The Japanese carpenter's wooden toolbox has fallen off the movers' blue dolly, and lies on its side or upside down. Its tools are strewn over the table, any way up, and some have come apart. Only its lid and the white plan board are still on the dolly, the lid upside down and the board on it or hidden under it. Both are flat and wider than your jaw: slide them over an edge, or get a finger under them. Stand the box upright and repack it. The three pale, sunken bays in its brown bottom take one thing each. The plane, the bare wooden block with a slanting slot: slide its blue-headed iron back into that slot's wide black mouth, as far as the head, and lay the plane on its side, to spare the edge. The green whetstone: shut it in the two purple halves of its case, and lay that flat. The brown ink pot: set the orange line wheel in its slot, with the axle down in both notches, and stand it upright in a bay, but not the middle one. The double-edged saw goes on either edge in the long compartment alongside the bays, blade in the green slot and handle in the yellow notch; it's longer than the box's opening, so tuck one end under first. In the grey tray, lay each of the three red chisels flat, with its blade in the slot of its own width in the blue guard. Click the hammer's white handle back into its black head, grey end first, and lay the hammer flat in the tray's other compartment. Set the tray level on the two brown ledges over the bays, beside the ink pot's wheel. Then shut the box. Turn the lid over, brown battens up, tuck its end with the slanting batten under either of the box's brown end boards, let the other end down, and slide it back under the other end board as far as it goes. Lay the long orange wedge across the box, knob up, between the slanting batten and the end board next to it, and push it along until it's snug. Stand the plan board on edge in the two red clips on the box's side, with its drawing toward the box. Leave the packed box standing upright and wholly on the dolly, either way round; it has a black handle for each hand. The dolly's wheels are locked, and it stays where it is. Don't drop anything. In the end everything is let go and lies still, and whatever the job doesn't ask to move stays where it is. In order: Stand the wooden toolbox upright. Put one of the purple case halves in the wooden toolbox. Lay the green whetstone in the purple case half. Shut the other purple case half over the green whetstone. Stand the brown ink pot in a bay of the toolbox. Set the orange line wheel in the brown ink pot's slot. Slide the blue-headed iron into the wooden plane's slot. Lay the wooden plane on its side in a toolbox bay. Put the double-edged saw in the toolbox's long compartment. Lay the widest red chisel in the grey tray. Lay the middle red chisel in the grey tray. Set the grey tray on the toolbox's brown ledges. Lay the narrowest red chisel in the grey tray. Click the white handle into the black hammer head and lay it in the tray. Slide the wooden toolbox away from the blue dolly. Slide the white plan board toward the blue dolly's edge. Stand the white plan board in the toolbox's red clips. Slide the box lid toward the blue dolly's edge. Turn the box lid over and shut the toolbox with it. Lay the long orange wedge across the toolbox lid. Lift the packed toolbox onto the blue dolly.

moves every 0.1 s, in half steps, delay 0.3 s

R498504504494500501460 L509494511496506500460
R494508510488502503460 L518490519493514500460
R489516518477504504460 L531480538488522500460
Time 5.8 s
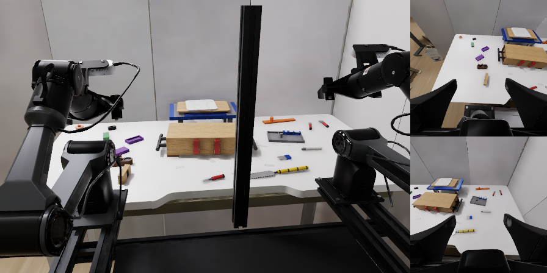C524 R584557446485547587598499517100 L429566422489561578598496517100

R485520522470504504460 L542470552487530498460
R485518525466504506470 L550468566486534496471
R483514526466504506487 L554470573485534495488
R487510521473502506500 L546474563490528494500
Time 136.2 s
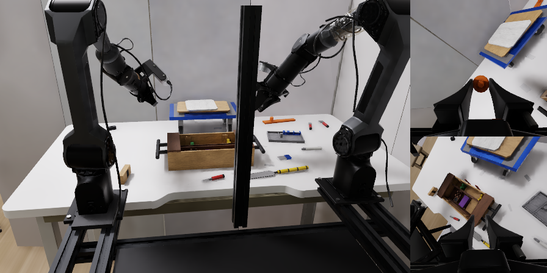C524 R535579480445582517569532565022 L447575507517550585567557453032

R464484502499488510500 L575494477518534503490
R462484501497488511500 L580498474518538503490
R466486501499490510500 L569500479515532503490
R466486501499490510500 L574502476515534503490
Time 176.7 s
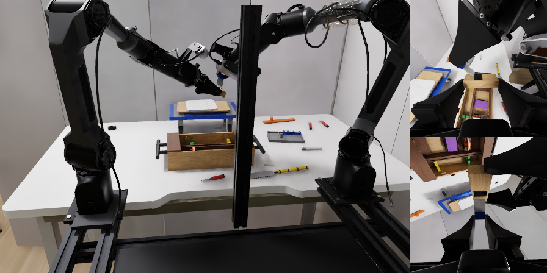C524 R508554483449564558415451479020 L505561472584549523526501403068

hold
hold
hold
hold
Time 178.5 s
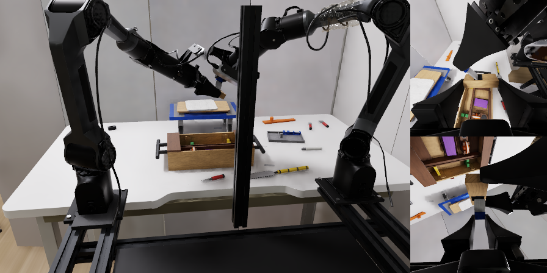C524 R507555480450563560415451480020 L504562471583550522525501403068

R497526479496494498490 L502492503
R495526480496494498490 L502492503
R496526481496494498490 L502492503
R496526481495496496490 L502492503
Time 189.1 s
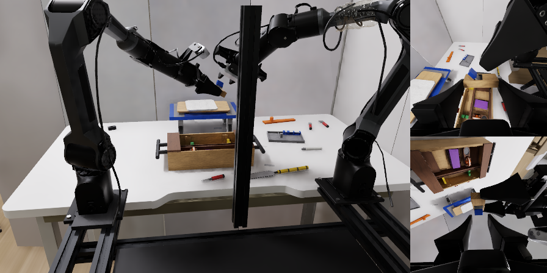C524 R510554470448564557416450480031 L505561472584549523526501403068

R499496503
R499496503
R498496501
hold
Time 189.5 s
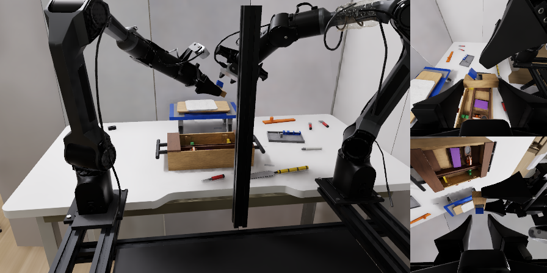C524 R511554470449564557415451480031 L505561472584549523526501403068

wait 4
R493506511507502500500
R489512520513504502500
R484518523515504503500
R485522513509500499500
R484524509
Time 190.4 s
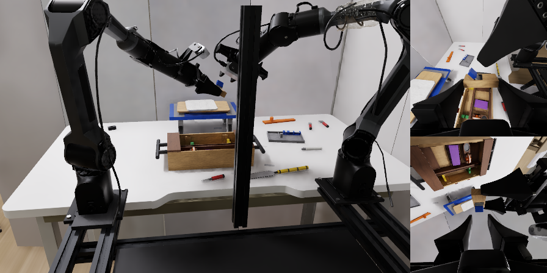C524 R511552472449562560416450480031 L505561472584549523526501403068

R486524508
R486526508
R488524511502500499500
R488522511
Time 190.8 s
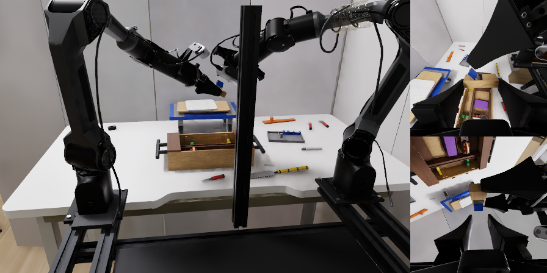C524 R509554475450558564416450479031 L505561472584549523526501403068

R490522510
R492522507
R495520503
R496516500
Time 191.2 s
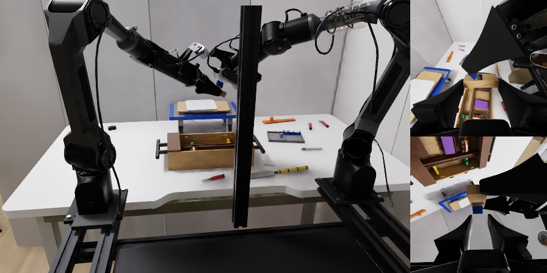C524 R507555476450557565416450479031 L505561472584549523526501403068

R497516499
R497516499
R497516499
R499514498
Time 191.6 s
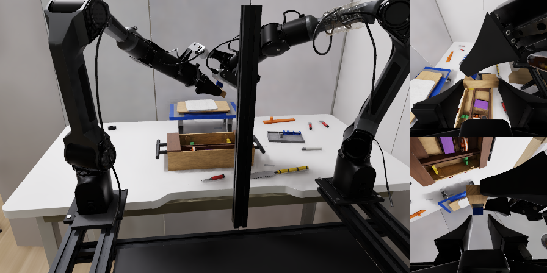C524 R507556477450557565416450479031 L505561472584549523526501403068

R500510500
R500506500
hold
hold
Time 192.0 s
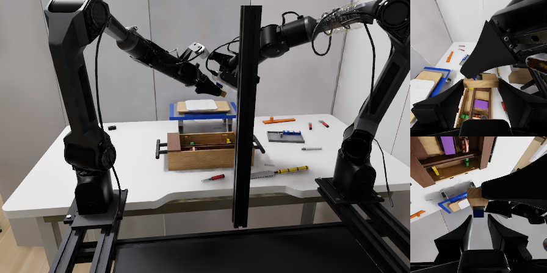C524 R506557477450558564416451479031 L505561472584549523526501403068

R500500500500500500468
R500500500500500500468
R500500500500500500480
R500500500500500500480
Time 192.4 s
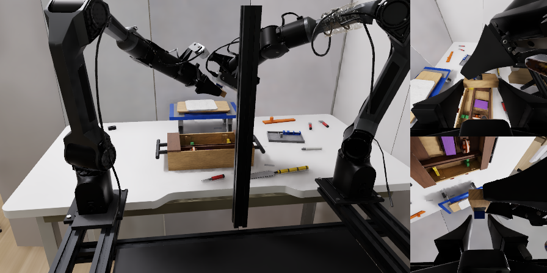C524 R506558477450558564416451478026 L505561472584549523526501403068

R500500500500500500480
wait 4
R500500496
R500500493497498499490
R499504491
R499506491
R498506489
R500508488
R500508488
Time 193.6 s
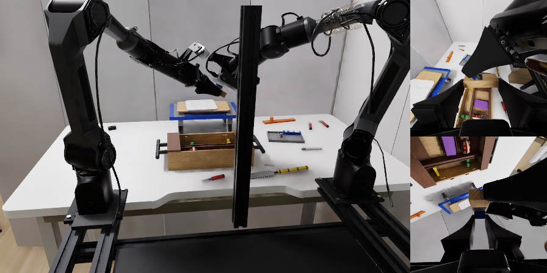C524 R506558477450558564416451478020 L505561472584549523526501403068

R499506491
R499506491 L500498504
R499504491 L500498504
R499504491
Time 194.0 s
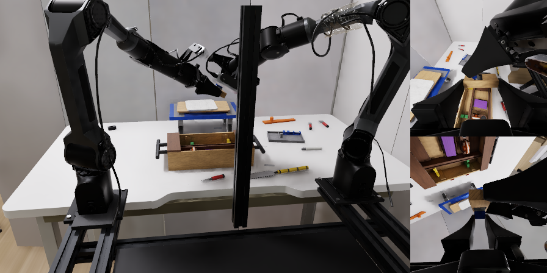C524 R506558477450558564416451479020 L505562471584549522526501403068

R499504491 L499496503
R500504493 L500496504
R499502494 L500496504
R500502496 L499496505
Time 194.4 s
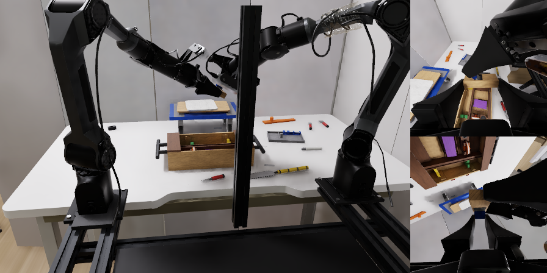C524 R506558476450558564415451479020 L505562471584550522525500403068

R500502496 L499496505
R498502497 L499496505
L499496505
L499496505
L499498505
L499498505
R500500500 L499496503
L499496503
L499496503
hold
R501498506500502500514
R502496511501502502512
R502496511501502502509
R501492513 L503506489
R504494514 L505506488
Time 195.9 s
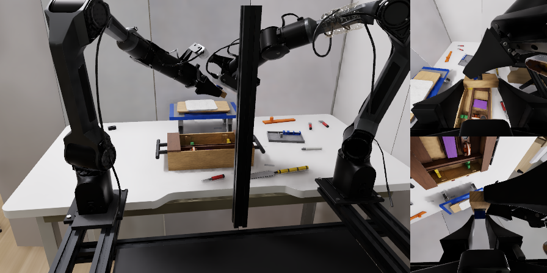C524 R506559476450559564415451478026 L505561472584549523526501403068

R504494514 L505506488
R505490509 L503506489
R509486504 L503506489
R514482496 L503506489
R520476491 L504506491
R529466486 L500506493
R537458483 L500506496
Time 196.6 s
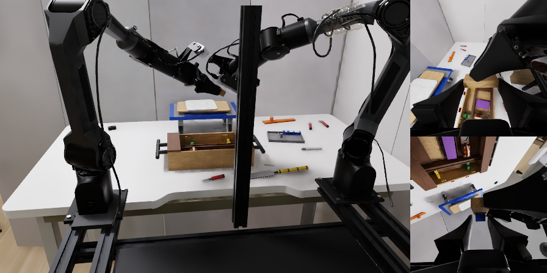C524 R506559475449559563416451478031 L504561473584549525527502404068

R530466492 L498504497
R523478503
R515486510
R513488511
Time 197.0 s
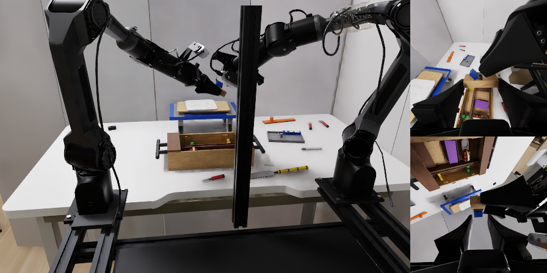C524 R509555470448559562416451477031 L505561472584549523526501404068

R511486512
R511486512
R509488511
R505488509
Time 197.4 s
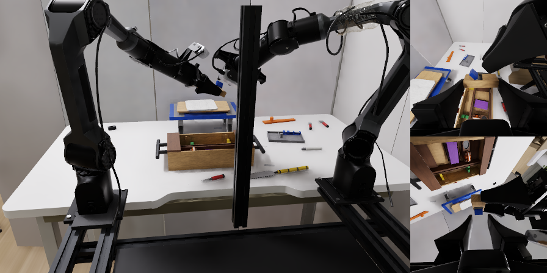C524 R510555470449559562416451477031 L505561472584549523526500404068

R501488506
R500490504
R500492504
R499496503
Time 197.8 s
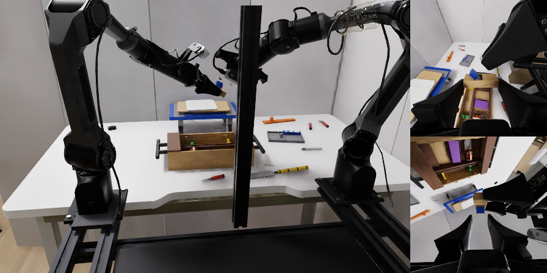C524 R511554470450559563415452478031 L505561472584549523526501403068

hold
hold
hold
hold
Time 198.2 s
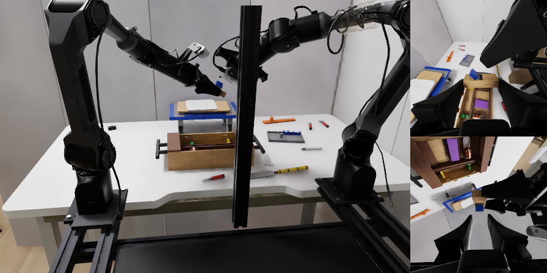C524 R511553470450558564416451479031 L505561472584549523526501403068

R505504501497504502500 L494504501496494500490
R510508501493508504500 L486508504493488500490
R517514502492516509500 L477514504486478499490
R523518500486522512500 L470518508483468498490
R530526499484528516500 L462522515479458496490
R534530499484532516500 L459522517476454495490
